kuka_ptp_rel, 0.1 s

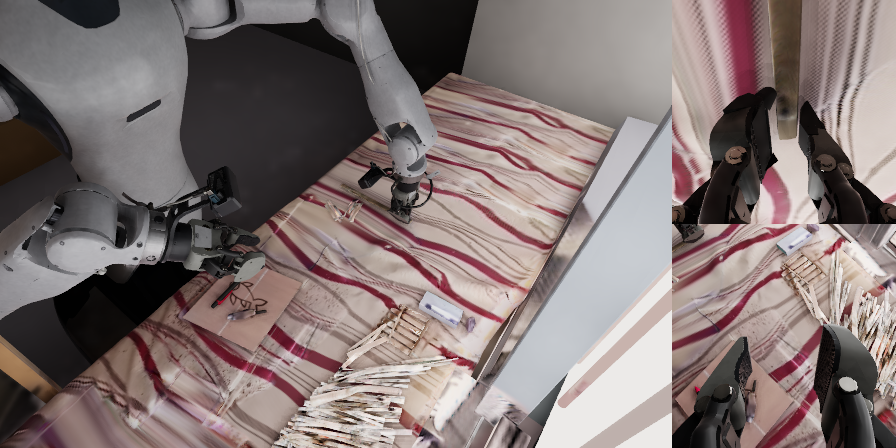R joints -65 -58 67 -128 -40 -7 66, 404 -37 315, 49 71 -51, 81 -59 -3, 46. L joints -7 -46 55 -65 144 -5 38, 420 442 23, 1 4 -100, 0 100 4, 15. Camera 773 -302 859, -42 53 -74, 78 62 0

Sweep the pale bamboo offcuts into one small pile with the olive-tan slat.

R: GRIP(46.0)
L: PTP_REL {A1 0.01, A2 0.19, A3 0.11, A4 0.27, A5 0.11, A6 0.54, A7 0.07}
L: GRIP(0.0)
